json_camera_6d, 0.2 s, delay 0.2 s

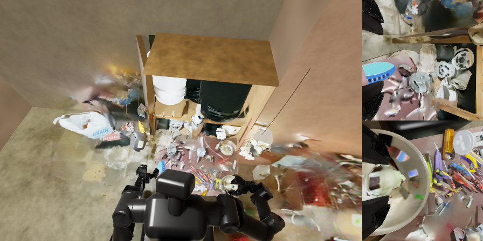R 385 526 1488, -50 29 82, 41 -76 51, 57. L -230 349 1422, 15 -32 94, 98 15 -10, 82. Camera 1547, 1 -56 -83
{"right": {"position": [0.385, 0.526, 1.488], "rotation": [-0.765, -0.590, -0.260, 0.408, -0.755, 0.513], "gripper": 0.057}, "left": {"position": [-0.230, 0.349, 1.422], "rotation": [0.110, -0.936, -0.336, 0.983, 0.153, -0.105], "gripper": 0.082}}

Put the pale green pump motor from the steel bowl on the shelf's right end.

{"right": {"position": [0.386, 0.499, 1.448], "rotation": [-0.757, -0.603, -0.252, 0.425, -0.747, 0.511], "gripper": 0.017}, "left": {"position": [-0.230, 0.349, 1.422], "rotation": [0.110, -0.936, -0.336, 0.983, 0.153, -0.105], "gripper": 0.082}}
